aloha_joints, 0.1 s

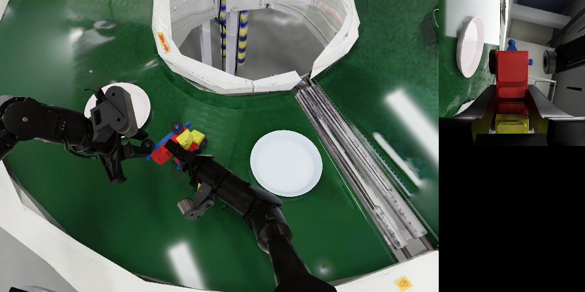R joints 24 120 -66 -55 -58 -68, 408 66 148, 37 92 -8, -17 15 97, 31. L joints -16 95 -83 -27 57 56, 383 105 192, 39 -48 -79, 84 53 9, 27. Camera 168 -115 748, 41 13 -90, 27 -96 -1
[-0.286, 1.652, -1.453, -0.480, 0.988, 0.970, 0.31, 0.425, 2.095, -1.145, -0.958, -1.020, -1.179, 0.36]

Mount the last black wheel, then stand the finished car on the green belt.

[-0.292, 1.668, -1.455, -0.471, 0.988, 0.962, 0.00, 0.425, 2.095, -1.145, -0.958, -1.020, -1.179, 0.00]
